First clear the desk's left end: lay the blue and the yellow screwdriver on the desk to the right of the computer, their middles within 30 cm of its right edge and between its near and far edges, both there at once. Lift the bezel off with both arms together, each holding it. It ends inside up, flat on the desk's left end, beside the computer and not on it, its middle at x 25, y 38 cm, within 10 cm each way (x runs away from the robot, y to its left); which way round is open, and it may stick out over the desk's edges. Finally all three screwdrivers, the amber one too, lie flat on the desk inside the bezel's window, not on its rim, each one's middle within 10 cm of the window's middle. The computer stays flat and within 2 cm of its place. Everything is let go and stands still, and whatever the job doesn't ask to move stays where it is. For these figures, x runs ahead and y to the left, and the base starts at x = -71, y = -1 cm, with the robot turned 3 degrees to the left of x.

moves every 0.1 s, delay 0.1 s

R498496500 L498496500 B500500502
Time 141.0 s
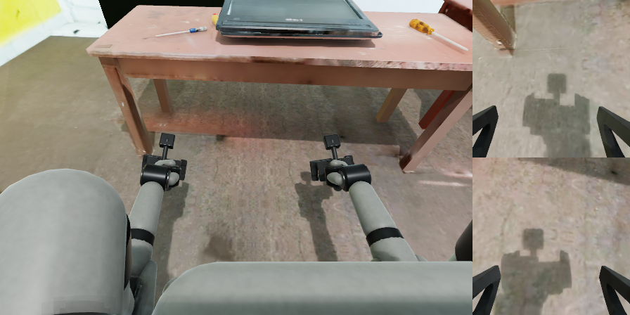C548 R583659387508568573598483505089e577604270 L441657384482567572597523503089e456603267

R497492502501499500500 L500493500501500500500
R494485503502498501494 L496486499502499500495
R492481502502497501494 L494481498502498500495
R489475502503497501494 L490478495502497500495
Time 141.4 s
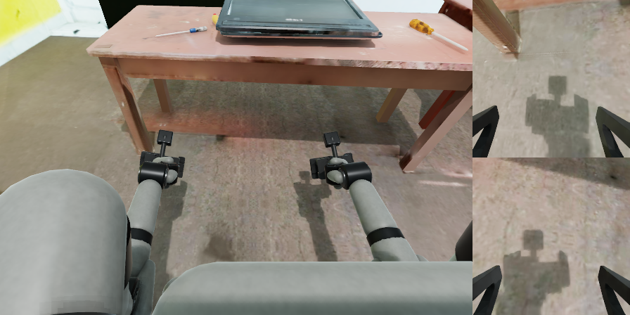C548 R582655387507567574598483506085e577604269 L439653384481566573597524504086e456604267

R485472502503496501500 L488475494503497500500e503505490
R482466503504495501495 L484468493504496501495e504505490
R482461503504494500500 L484464493504495500500
R479455504505493500494 L484458494505495500495
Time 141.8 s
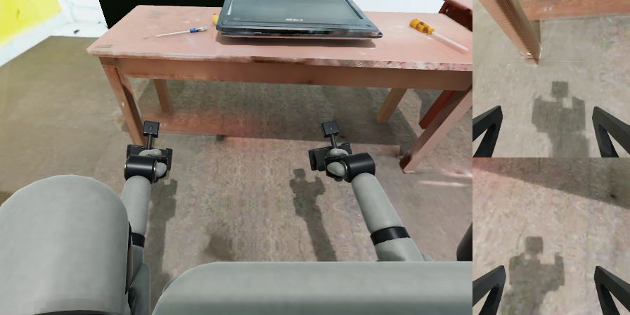C548 R575640388503563578598482511078e579604268 L431638381475561575596525512079e455605263

R476452504505493501500e502498502 L479454494505495500500
R476450504505493501495e501497505 L481453493505495500500
R476448506506493501500 L479453492505494500500
R476447506506493501495 L480452494506495500494
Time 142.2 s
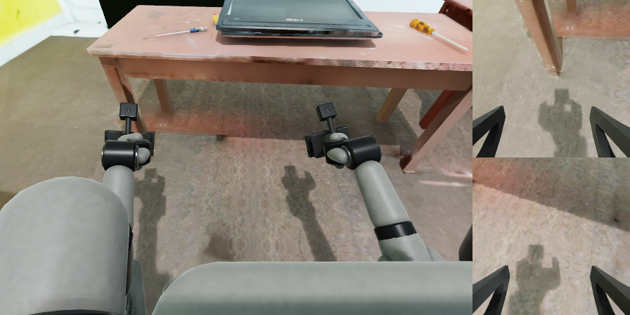C548 R566625389495559581597483518072e580603269 L422621378468556576595524522076e454605262

R477448505505493500500 L479452495506495500494
R476448505505492501495 L480449496506495501494
R475447505506492501500 L480447497507495501500
R476447505506493501494 L480448497507496500500
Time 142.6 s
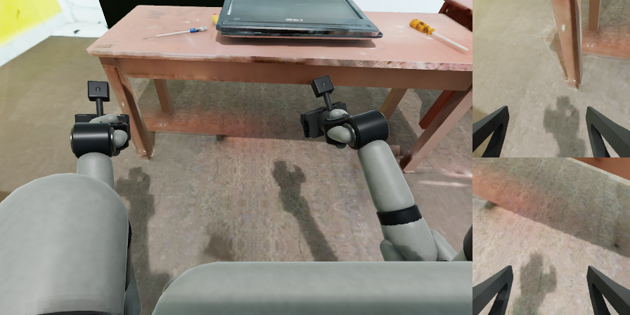C548 R557604390488553584595481526065e581600274 L411602375460550577592523533068e452603265

R474447505506492501500 L480448496506496500500
R475446505506493501495 L481447496506495500494
R474446504506493501500 L481446497507495501494
R472445504506492502495 L481447497507496501494
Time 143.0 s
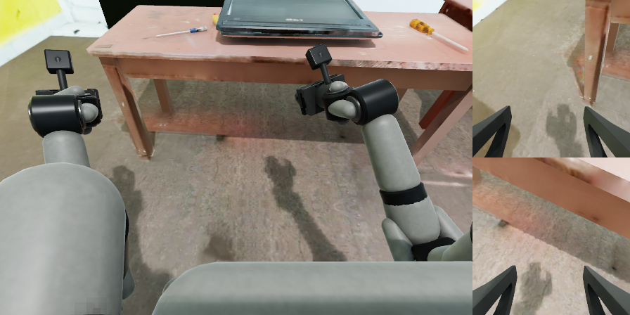C548 R547583392480547586592479533058e582594283 L399580371451543576587520544062e448598271

R472445504506492501500e501477526 L481448497506496500500
R473444504506492501494e501475527 L479446496506495501500
R476445504506493501500 L480446497507496501500
R478449504505494501500 L479449496506496500494
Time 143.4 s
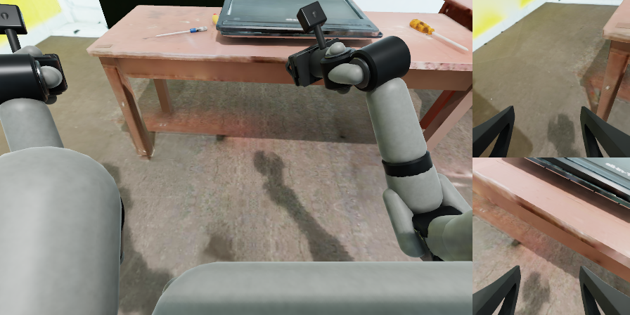C548 R537561393471540587588477541050e582586292 L390558368445535576583517553059e444590279

R476453503505493501500 L478450496505495500494
R479460503504494501500 L478447497506495501494
R481466502503494501500 L478447496506495501500
R485474501502495501500e501481512 L481455496505496501500
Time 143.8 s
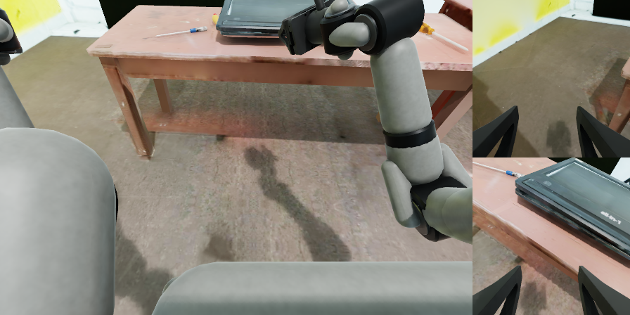C548 R530545394464534587585474545050e580578299 L380539366439530573579513560050e440581285

R488480501501496501500e502483509 L485460497505496501500
R494485502 L489472498503497500500
R498489502501500500500 L490475497503497501500
R497491501 L490478497502497501500
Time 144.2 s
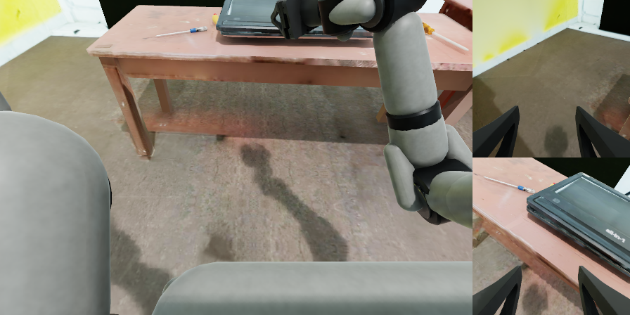C548 R526540394460533586584475548050e580573302 L375527365436525572576510564050e437572289

R498493502501499500500 L491480497502498501500
R498494501e505493501 L494485498
R497496501 L496489499501499500500
R500497502 L496490500501499500500
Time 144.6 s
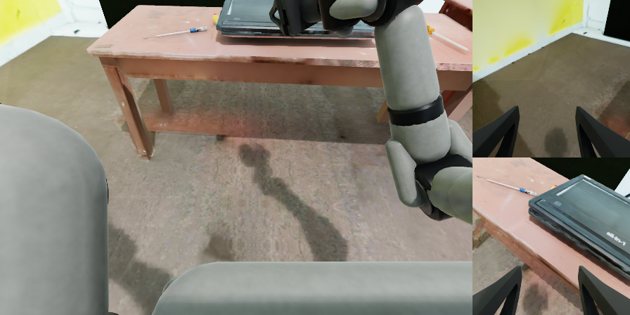C548 R525539393460533585583475549050e580572303 L372522364434524571575509566050e435569290

R500499502 L496488499
R500498501 L497490499501498501500
R500498501 L497492499
R501498501 L498492500
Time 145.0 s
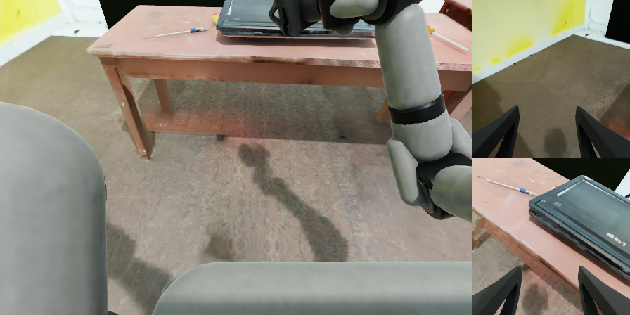C548 R525539394459533585583475549050e580571303 L370518363433523570574509567050e435566291

R500498501e506496500 L498492500501499501500
R500498501e506495500 L498492500
R500498502 L499495500
R500498502 L500497501
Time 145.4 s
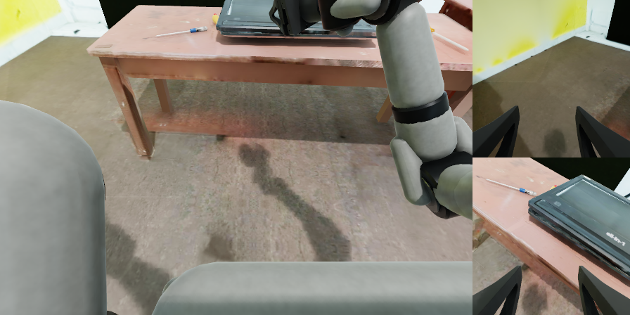C548 R525539394460533585583474549050e582570303 L369517363432523570573508568050e434565292

R500498501 L501497501
R499497501 L500497500
R499497501 L500498500
R499497501 L501498501
R499498501 L501498501
R499498501 L500498501
L500498501
L500498501
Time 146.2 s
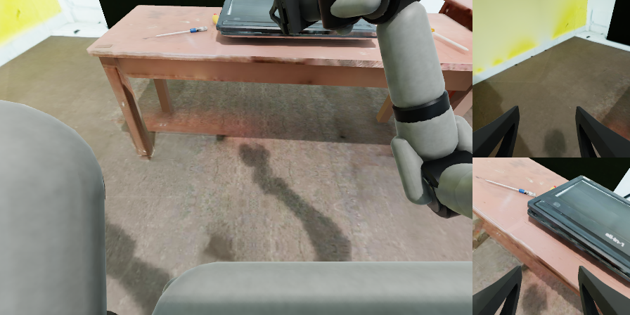C548 R525538394460533585583474549050e583569303 L369516363432523570573508568050e434564292

L501498500
L501498500
L501498500
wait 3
Re511491499
Re522481497
R504500501e527474496
R506499501e526472495
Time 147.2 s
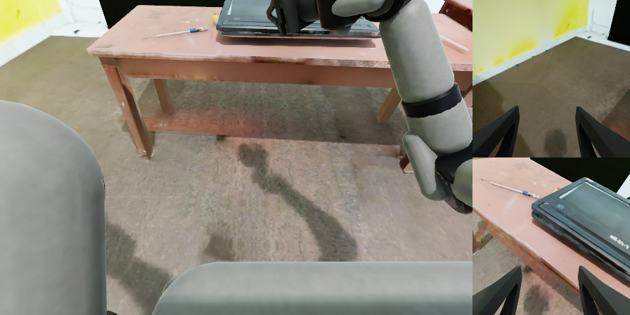C548 R524538394458533585583476550050e588564302 L369516363432522570572508568050e434564292

R505500501e524471494
R505499501e521470494
R505499501e517471493
R505498501e511477493
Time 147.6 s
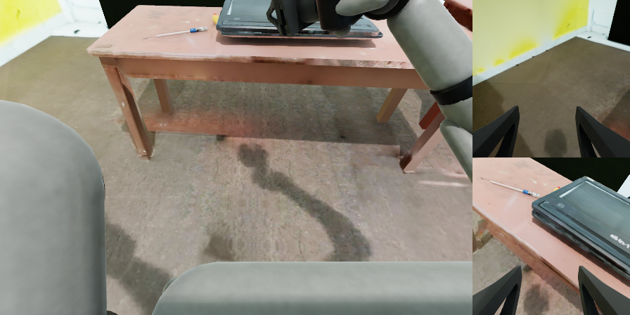C548 R524539394458533585583475550050e595554301 L369516363432522570572508568050e435564292

R504499501e508481493
R503498500e507478492
R503495501e506476492
R503494501e505475492
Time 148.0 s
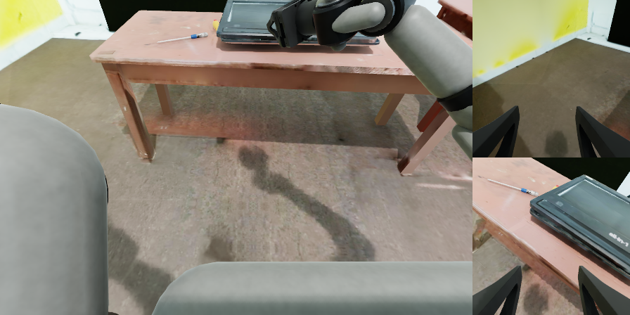C548 R528546394460533585584475549050e601554298 L372522365433521571573509567050e438570292

R502495500e505474492
R503495500e505474492
R502495500e504474493
R502495500e504473493
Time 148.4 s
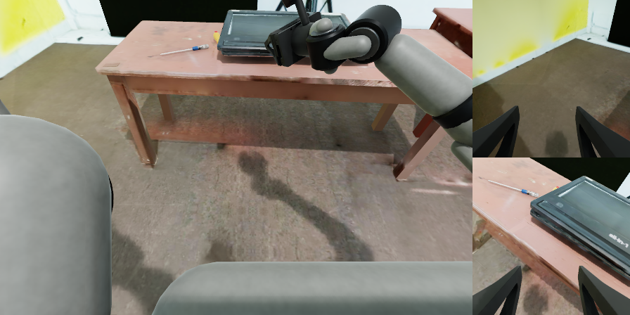C547 R523553393459533585583475550050e598554295 L367530364432521570573509568050e437575288

R504495501e504472493
R505496501e504472494
R504495501e503473494
R503495500e502473495
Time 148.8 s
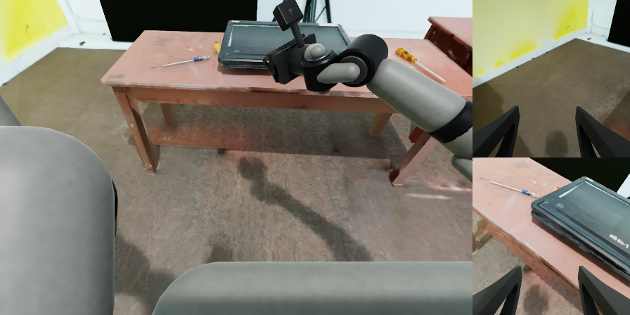C548 R523564390460533585584475549050e598557290 L367541363433521571574509567050e439583283

R503496500e501473495
R503496501e501472496
R503496501e500472497
R503495500e500473497
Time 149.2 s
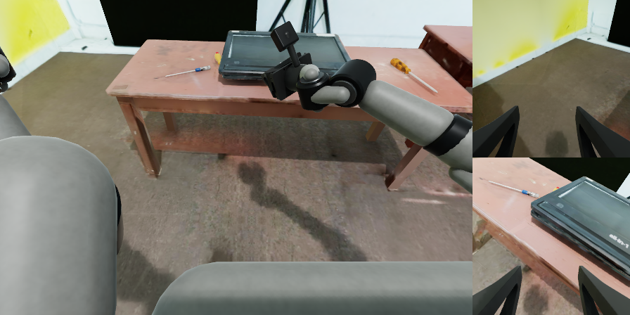C547 R521571395460533586584475549050e597556293 L366548368433521571574509567050e441585284

R503495500e500476497
R503495501
R502496500
L500502500
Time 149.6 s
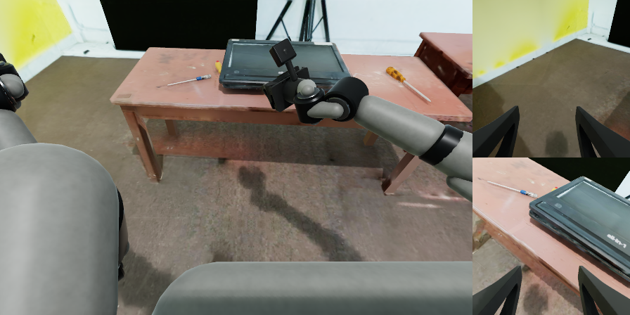C548 R523582390460533586584475549050e598561288 L367559361432521571573509568050e445593276

L500504500
L500503500
L501502500
hold
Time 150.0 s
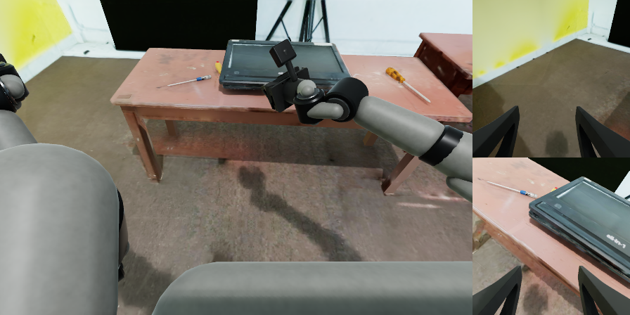C548 R523583390460533586584475549050e598562288 L367559361432521571573509568050e445593276

L500502500
L500503500
hold
B505501502
B510503504
B514505506
B517506507
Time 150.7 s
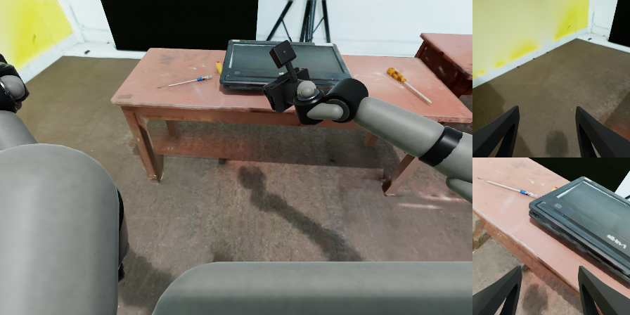C548 R522583391460533586584475549050e598562289 L366560362432521570573509568050e444593277

B518507508
B518507508
B518507508
B517507508
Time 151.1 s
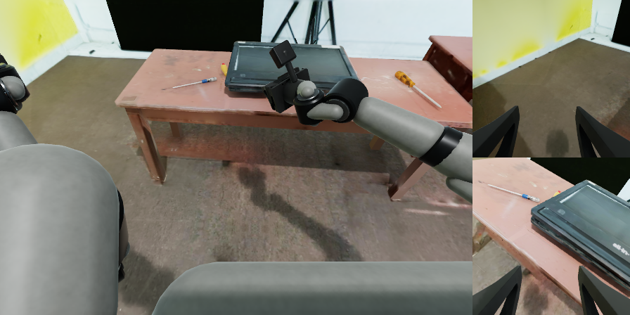C548 R525583392460533585583475549050e600562290 L368560363432522570573509568050e447594278

B517507508
B517507508
B518508508
B518508508
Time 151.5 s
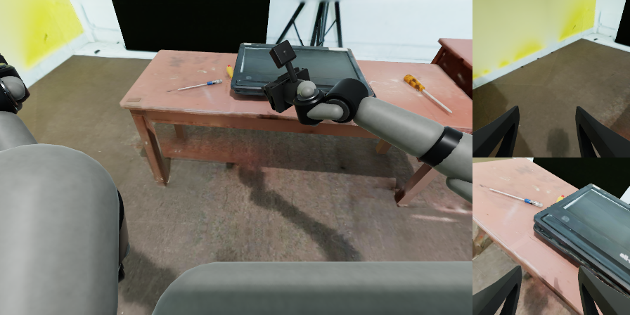C548 R523580393460533585584475549050e599559291 L367557364432522570573509568050e445590279

B518508508
B518507508
B518507507
B518507507
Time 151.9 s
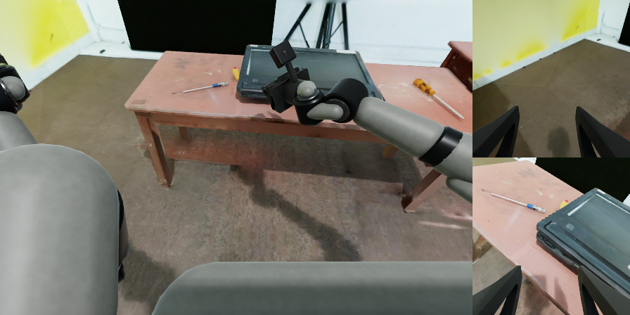C548 R524582390461533586584475548050e599561288 L367560362433522571573509567050e445593276

B518507508
B518507508
B518507508
B518507508
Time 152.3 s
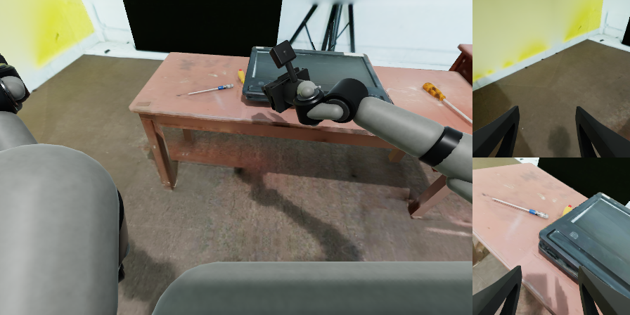C548 R522583393460533585583475549050e598562290 L366560363432522570573509568050e445593278

B517507508
B517507508
B517507508
B518507507
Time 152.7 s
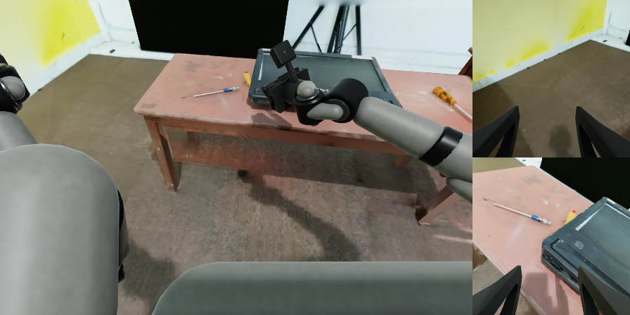C548 R521584399460533586584475549050e596563296 L364561369432522570573509568050e443594284

B518507507
B518508508
B518508508
B518508508
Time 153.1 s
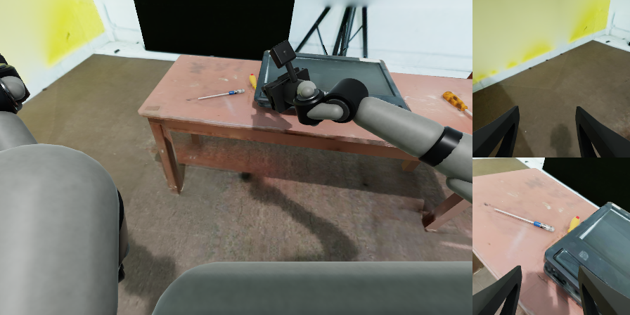C548 R523584394460533586584475549050e599563292 L367561364432522570573509568050e445594279

B518507508
B518507508
B518507508
B518507508
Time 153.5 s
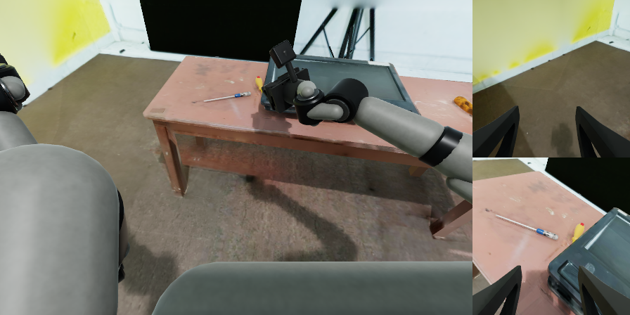C548 R521579394460533585583475549050e597558292 L365557363432522570573509568050e443590279

B518507507
B518507507
B518507508
B518507508
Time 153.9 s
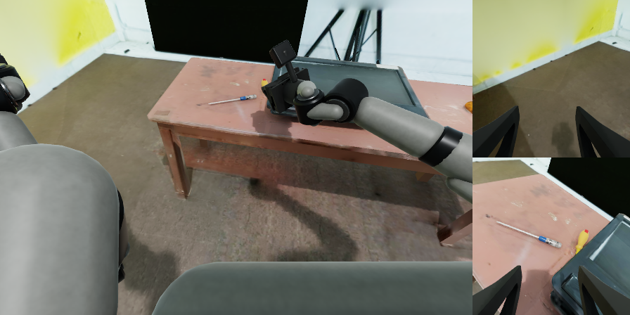C548 R522580394460533585583475549050e599559292 L366558364432522570573509568050e445591279

B518507508
B517507508
B517507508
B517507508
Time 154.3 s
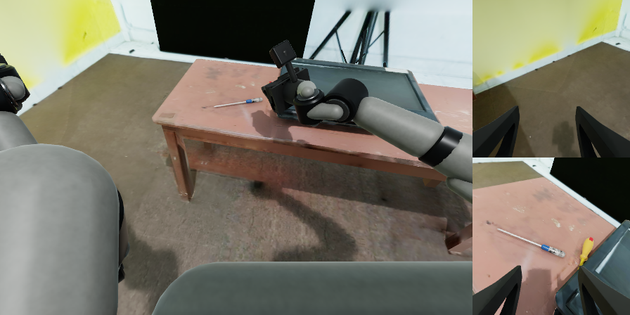C548 R523589391460533585583475549050e599568289 L367566361432522570573509568050e446599276

B518507508
B518507508
B518507507
B518507507
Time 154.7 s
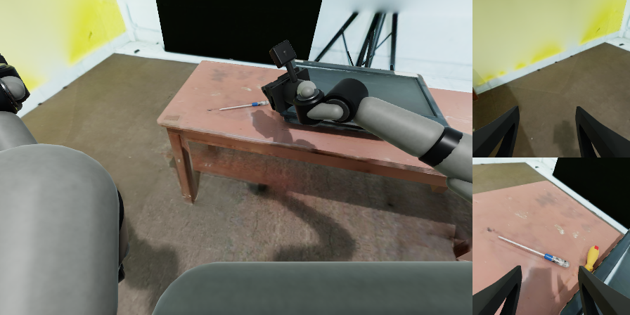C548 R522583396460533586584475548050e597562294 L365561367432522570573509568050e443594282

B518507508
B518507508
B518508508
B518508508
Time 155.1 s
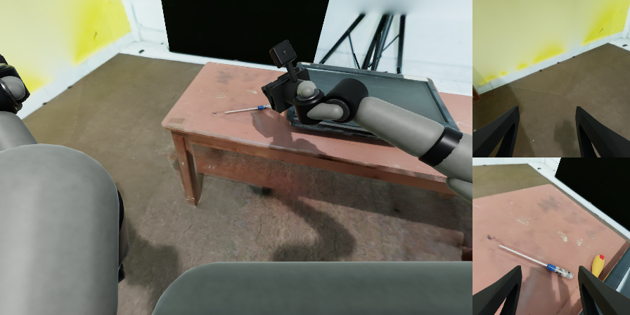C548 R523581391460533586584475549050e598560289 L366558361432522570573509568050e445592276

B518507508
B518507508
B518507508
B518507508
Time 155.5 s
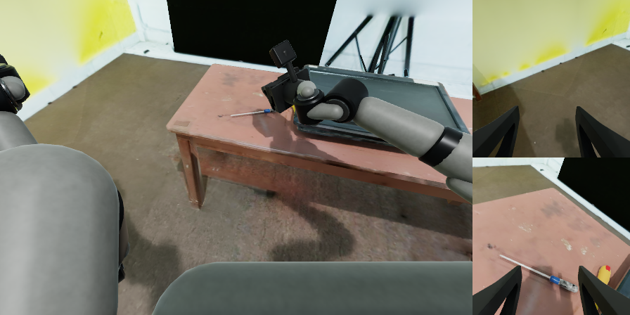C548 R523583394460533585583475549050e599562292 L366560364432522570573509568050e445593279

B518507508
B518507507
B518507507
B518507508
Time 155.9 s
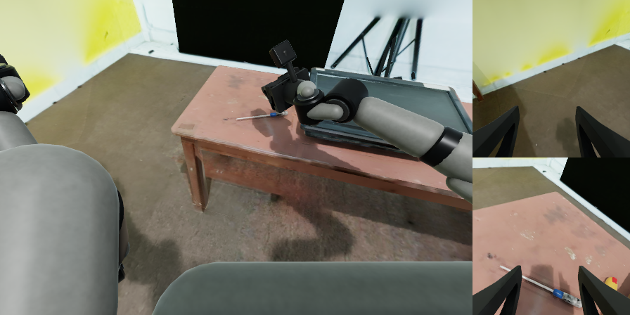C548 R524582396460533585583475549050e600561294 L368559366432522570573509568050e447593281

B518507508
B518507508
B518507508
B518507508
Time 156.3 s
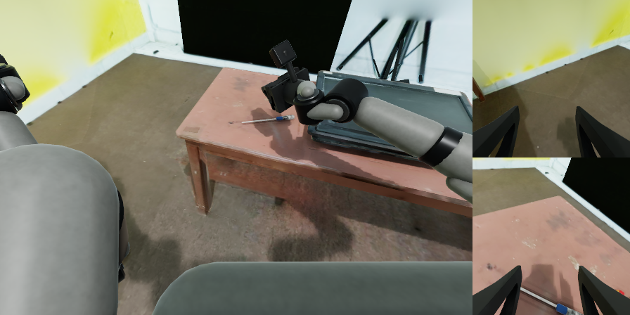C548 R522583393460533586584475549050e597562290 L366561363432522570573509568050e444594278

B518507508
B518507508
B518507508
B518507507
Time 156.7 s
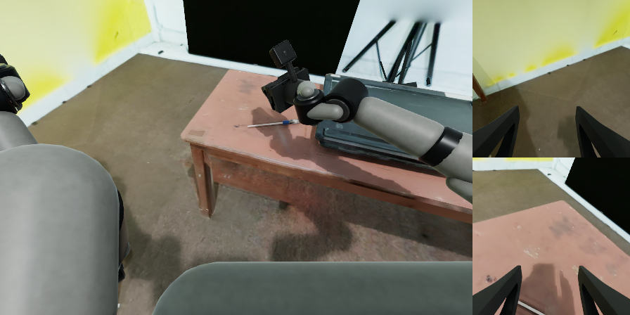C548 R520578391460533585583475549050e596557290 L363555361432522570573509568050e442588276

B518507507
B518507508
B518507508
B518507508
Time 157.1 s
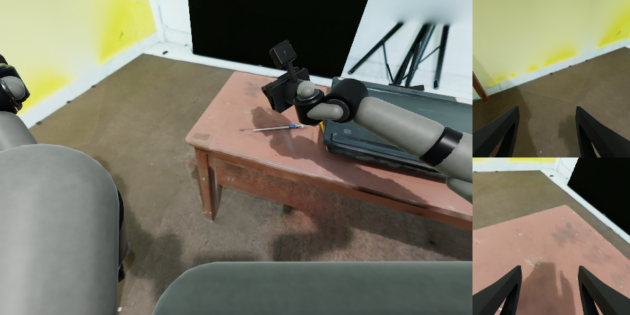C548 R527583393460533586584475549050e602562291 L370560363432522570573509568050e449593278

B518507508
B518507508
B518507507
B518507508
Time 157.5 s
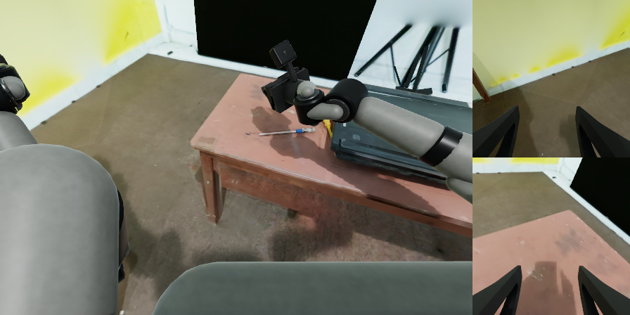C548 R524582394460533585583475549050e600561292 L368560364432522570573509568050e447593279

B518507508
B518507508
B518507508
B518507508
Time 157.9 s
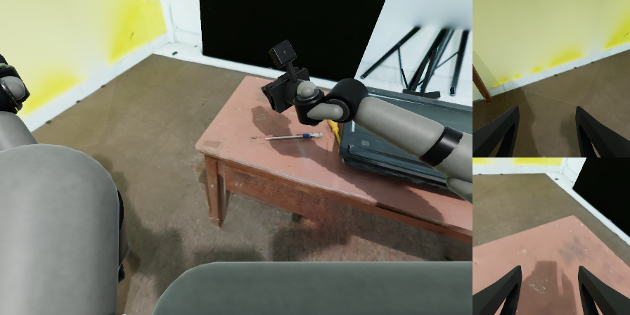C548 R523584392460533585584475549050e599563290 L367562362432522570573509568050e446595277

B518507508
B518507508
B518507507
B518507507
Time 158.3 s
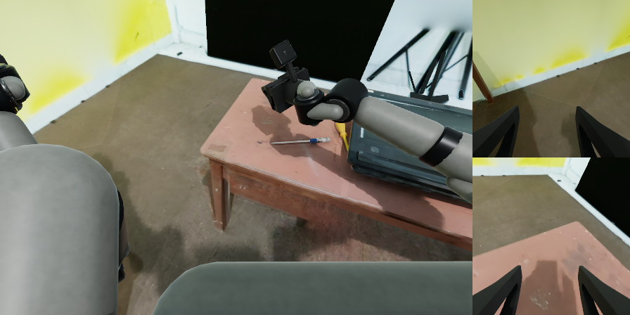C548 R523583393460533585583475549050e600562292 L367561363432522570572509568050e446594278

B518507508
B518507508
B518507508
B513506505
